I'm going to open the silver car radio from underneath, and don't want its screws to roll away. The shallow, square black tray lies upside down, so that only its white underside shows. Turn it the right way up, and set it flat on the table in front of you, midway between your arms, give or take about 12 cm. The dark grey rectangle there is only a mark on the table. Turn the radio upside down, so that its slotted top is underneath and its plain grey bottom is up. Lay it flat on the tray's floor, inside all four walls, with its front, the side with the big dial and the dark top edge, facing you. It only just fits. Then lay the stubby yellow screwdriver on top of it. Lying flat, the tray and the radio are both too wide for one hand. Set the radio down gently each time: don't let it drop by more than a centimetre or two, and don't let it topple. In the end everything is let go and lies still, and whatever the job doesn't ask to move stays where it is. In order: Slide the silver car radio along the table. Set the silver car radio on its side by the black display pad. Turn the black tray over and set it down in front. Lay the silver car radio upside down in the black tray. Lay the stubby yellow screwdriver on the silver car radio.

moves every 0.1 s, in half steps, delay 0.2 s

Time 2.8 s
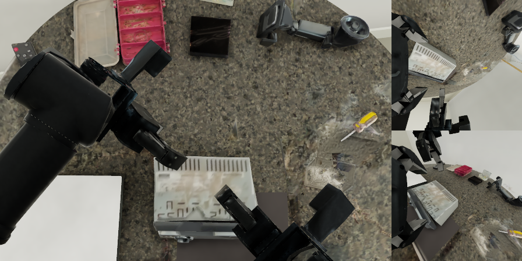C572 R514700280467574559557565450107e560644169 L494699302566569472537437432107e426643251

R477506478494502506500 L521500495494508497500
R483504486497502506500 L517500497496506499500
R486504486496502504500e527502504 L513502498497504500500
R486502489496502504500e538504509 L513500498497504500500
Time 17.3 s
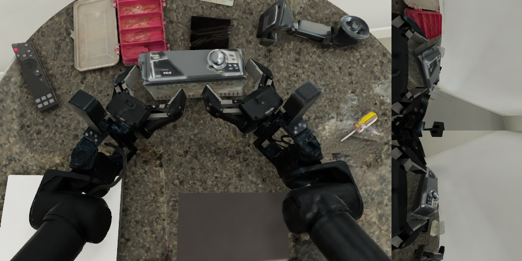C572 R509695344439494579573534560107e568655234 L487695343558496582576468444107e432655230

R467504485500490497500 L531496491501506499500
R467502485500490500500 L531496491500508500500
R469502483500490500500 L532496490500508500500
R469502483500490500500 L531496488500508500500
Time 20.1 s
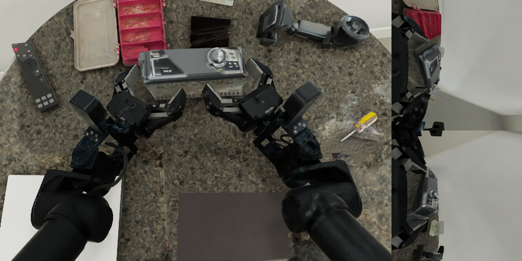C572 R510695345439493579573534559107e568654236 L487695343557496582577467445107e433655231

R466502484499492501500 L528496488501508499500
R466502484499490501500 L530496490501506499500
R466502484499490501500 L530496490501506499500
R471502483500490500500 L524496490501508499500
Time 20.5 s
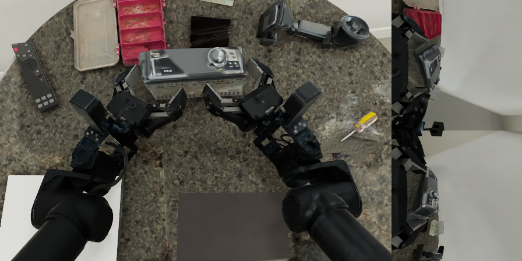C572 R510695345439493579573534559107e568654236 L487695343558496582577468444107e433655231

R476502485499488499500 L518496493501508499500
R491502483499484499500 L504494490500510497500
R505502486499482499500 L489492492501508496500
R519498471493488499500 L476488473496504499500
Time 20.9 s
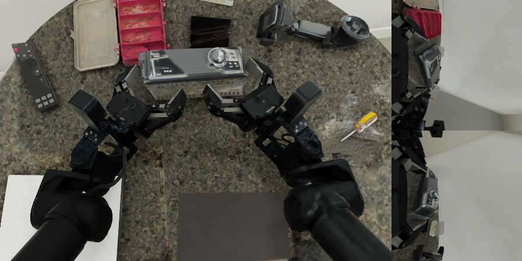C572 R510695344436494576571534562107e571654235 L487695342560495580575467442107e431655230

R536494460487496499500 L464488460490500499500
R533496437477498498500 L471492438479502499500
R523498425472498498500e599478438 L485494427472502498500e410478435
R512494433479496499500 L496488438479502499500
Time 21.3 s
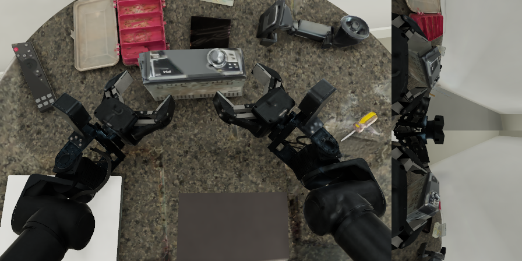C572 R515694337433501574568540561107e582652230 L481694335561501580574461445107e421653223

R500500434476496496500 L492496436477504500500
R492500431469498498500 L481494434472504498500
R492496442477496500500 L478494448477502500500
R472502457482498499500 L464496462483502500500
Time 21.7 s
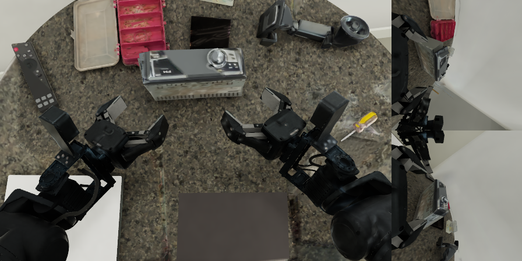C572 R515693325432516572568550553107e594649222 L479692323562515577572450452107e407648214

R453504463479502499500 L446500467479502499500
R440500461477500500500 L433502471479502502500
R437500464479498502500 L433498474480502500500e453460479
R433500468480500500500e470518493 L430502474480502500500e457458481
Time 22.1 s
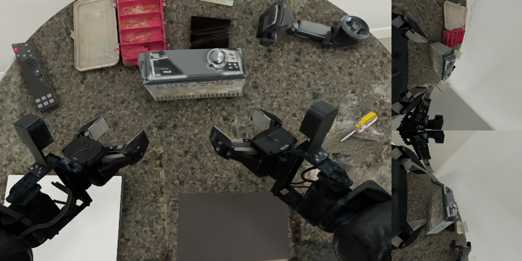C572 R508693317433527569569557544107e597648219 L469692316563526574571443459107e396641209

R429498470479500502500e462522494 L426502476480502500500
R454494481486500503500 L453500485487502502500
R459496482487500502500 L453500485487502502500
R447504477483502500500 L444502477482502499500
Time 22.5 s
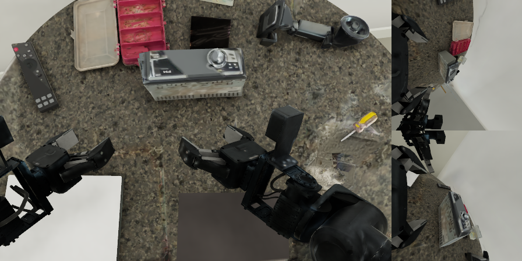C572 R497693312433536565569562537107e592650218 L457692312563535569571438466107e387632207

R429498470480500500500 L426504476482502502500
R452496478487500502500 L454502484489502503500
R454498478489500503500 L454508481487502502500
R447512468483500500500 L444512471482502499500
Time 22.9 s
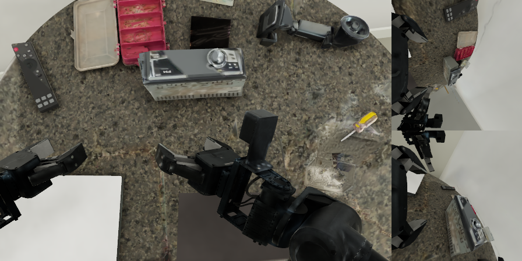C572 R487694307434543562570566528107e586653218 L446693307564543563570435473107e381623207

R433514457479500502500 L427516469480500503500
R457508475486500500500 L454510481489500503500e487476496
R457510472487500502500 L459514477487502502500e490480496
R450518465483500500500 L449516467482502499500
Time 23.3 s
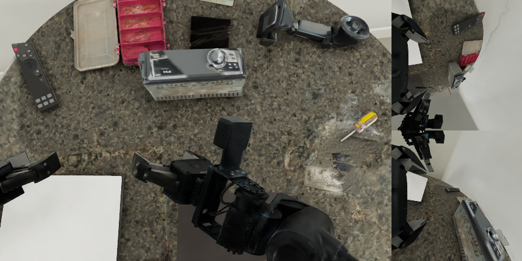C572 R477696302435550557570569519107e579655218 L436695302565550557570432480107e377616207

R434520450479498502500 L433520463479500502500
R457512467484498502500 L454514478489500503500
R461512471487500502500 L460514478489500503500
R463516472486502500500 L459514474486500500500
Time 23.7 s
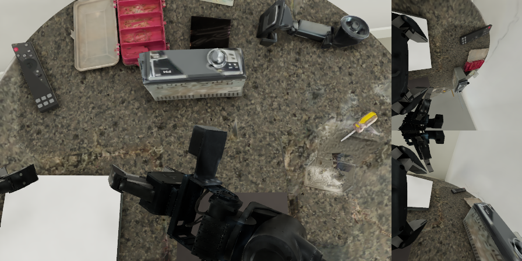C572 R468698295435556551570571511107e572657217 L427698296566556551570430487107e375611207

R456514465486500500500 L454514475487500502500
R464512471489498500500e483502512 L463510481490500502500
R470510476490498502500e492500517 L471508483490502502500
R483508489 L480506489494500500500
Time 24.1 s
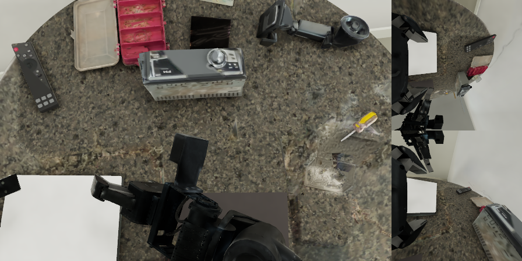C572 R461701290435560547570571504107e567658217 L420700291566560546570429493107e373608208

R487506490496500499500 L483504495497500500500
R486506489 L483506492494500500500
R484504488494500500500e500498517 L483506492
R486508486e505498521 L486502495497500500500
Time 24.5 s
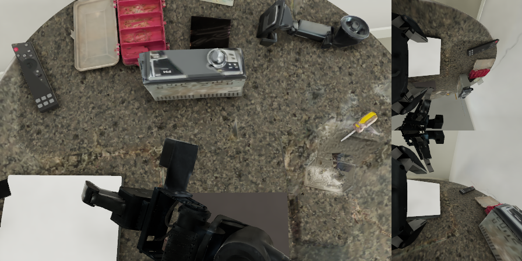C572 R458702289436562545570571502107e566658219 L417702289566562542570429495107e373606209

R489506492497498500500 L487504493496500501500
R490508490496498499500 L486504492
R493506493 L487502496497500500500
R493502493 L491502497
